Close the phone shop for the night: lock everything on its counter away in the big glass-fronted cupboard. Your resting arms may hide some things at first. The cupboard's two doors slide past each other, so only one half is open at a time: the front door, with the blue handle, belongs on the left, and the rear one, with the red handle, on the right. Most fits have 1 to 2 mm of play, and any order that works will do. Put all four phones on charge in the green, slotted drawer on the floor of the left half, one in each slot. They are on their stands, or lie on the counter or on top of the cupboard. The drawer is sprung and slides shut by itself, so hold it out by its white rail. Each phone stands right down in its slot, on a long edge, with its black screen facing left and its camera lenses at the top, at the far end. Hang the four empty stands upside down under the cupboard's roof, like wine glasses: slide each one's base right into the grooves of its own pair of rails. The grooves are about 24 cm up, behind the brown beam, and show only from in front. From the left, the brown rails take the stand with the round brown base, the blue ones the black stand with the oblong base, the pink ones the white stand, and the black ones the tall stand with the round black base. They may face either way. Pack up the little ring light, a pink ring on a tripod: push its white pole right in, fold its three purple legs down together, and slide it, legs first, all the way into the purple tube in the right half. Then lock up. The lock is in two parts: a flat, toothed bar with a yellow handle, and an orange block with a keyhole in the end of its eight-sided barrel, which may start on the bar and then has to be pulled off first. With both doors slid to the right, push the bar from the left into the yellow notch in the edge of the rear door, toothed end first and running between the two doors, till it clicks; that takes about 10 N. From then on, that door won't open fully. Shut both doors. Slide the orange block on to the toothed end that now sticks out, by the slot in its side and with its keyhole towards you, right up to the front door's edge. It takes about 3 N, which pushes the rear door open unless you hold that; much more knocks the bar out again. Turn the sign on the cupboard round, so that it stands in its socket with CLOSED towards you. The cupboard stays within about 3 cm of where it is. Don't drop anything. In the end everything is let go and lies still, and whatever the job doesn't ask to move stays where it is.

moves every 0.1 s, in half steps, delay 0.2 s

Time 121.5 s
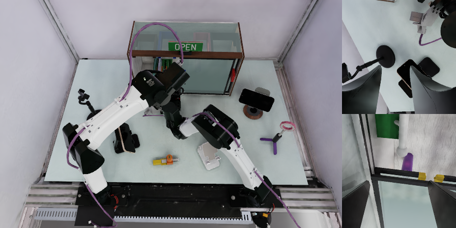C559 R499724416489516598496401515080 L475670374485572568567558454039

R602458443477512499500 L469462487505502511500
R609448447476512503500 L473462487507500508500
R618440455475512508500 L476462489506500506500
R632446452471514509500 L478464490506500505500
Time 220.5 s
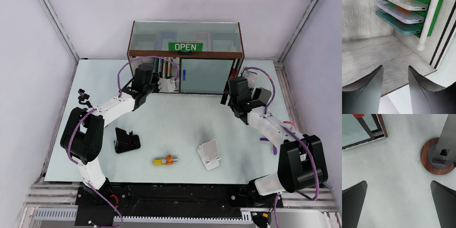C559 R570705390528559576594500465086 L471697417527549583520581445034

R573482498529506493500 L529458413498458415500
R549496522522500495500 L527464414498462413500
R528516537510496497500 L524468415496466413500
R518536538500496500500 L522468418495468411500
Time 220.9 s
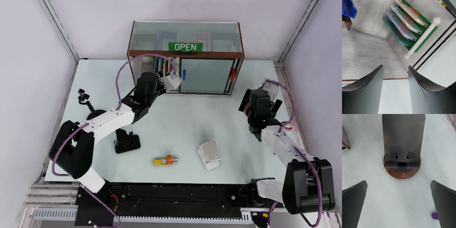C559 R588706384539549578589500455086 L478686405528533590559568456034

R504530526498494501500 L519470419495472411500
R493512519501492502500 L515472420493474410500
R486488515507490502500 L511488423489482426500
R485484513508490504500 L511502427486490442500
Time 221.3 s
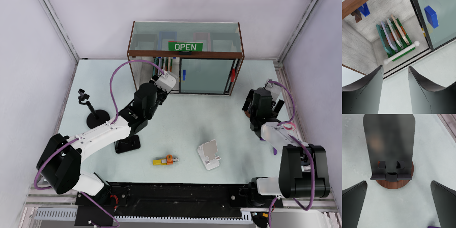C559 R593712387543550575588497452086 L484677393529518594587536466034

R485486511508490504500 L503520449485494467500
R487486511506492505500 L497532470485496486500
R488488508505492503500 L492540488487496498500
R491488505505496503500 L493544492487496504500
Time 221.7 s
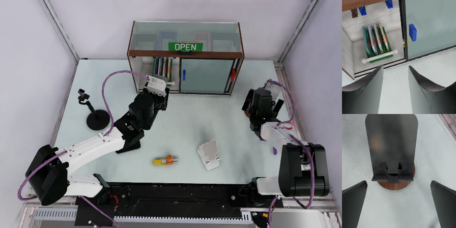C559 R593712388541549577588498453086 L487670383531508595595507468034

R495488504 L493544492487498506500
R497490503 L493544492488498508500
R499494503 L493542492488498510500
L494534494490500509500
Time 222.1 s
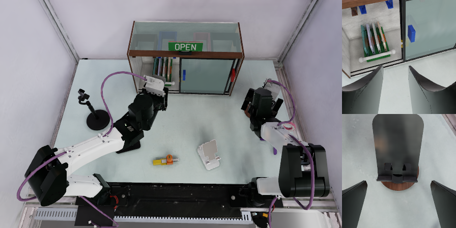C559 R592711389539549578590500456086 L487671383530508595595503469034

L496522495494500506500
L499514496495500506500
L499506498
hold
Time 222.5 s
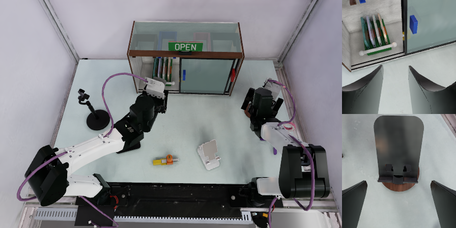C559 R592710389539548579590500456086 L486675382529513595595505470034

hold
L501494502
L501494502
L501494502
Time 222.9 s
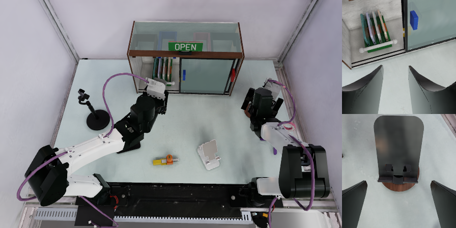C559 R592710389539548579590500456086 L485676382529515595595506470034

L501494502
L501494502
L503494501
L503494501
L503494501
L503494501
L503494501
L503494501
L503494501
R504506507499504498500 L503494501
R505512515497508499500 L503494501
R510518524497508499500 L503494501
R511516530 L503494501
R513506536 L501494502
R516500537506502500500 L501496502
R513494529506500500500 L501496502
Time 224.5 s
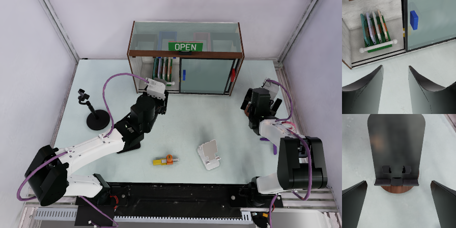C559 R593715391541551576588498453086 L486676382529515595595506470034

R513496527
R508496527
R505500530
R505502530
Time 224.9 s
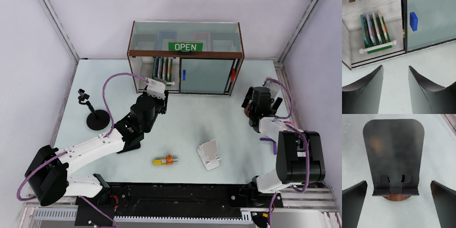C559 R595716393543549576587499451086 L486676382529514595595506470034

R505502528
R505502528
R504500526502494499500
R503498522502494499500
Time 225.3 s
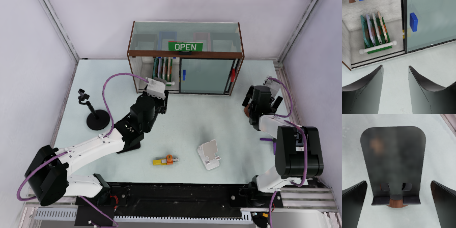C559 R596717396543549575587500450086 L486675382529514595595505470034

R499494517502494499500
R498492515501494497500
R498492513501494497500
R498494513501494497460
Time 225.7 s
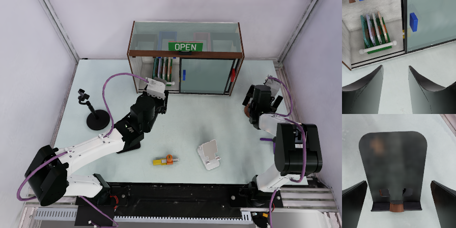C559 R597718397543549576587500450086 L486675382529514595595505470034

R499496511501494497460
R499500504500496500460
R499500503500498500460
R498500501500498500460
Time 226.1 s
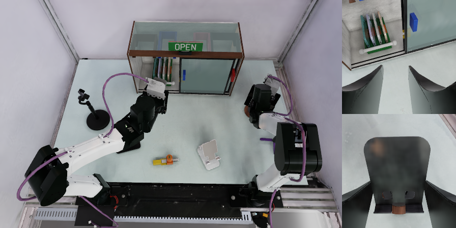C559 R597717399542548577588500452068 L486675382529514595595505470034

R498500501500500500460
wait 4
R499492496496500501490 L509492514503502497500
R500484492492500500490 L518482530505504494500
R493468492493498504490 L519494540503504497500
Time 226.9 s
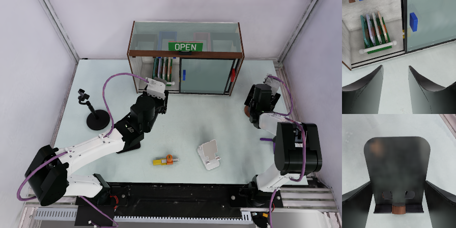C559 R597717399542548577588500453068 L486675382529514595595505470034

R486454490498496507490 L512506544500500500500
R474434477511498515490 L505508530
R463416468526500523490 L503504516
R442392468547504536490 L503494503
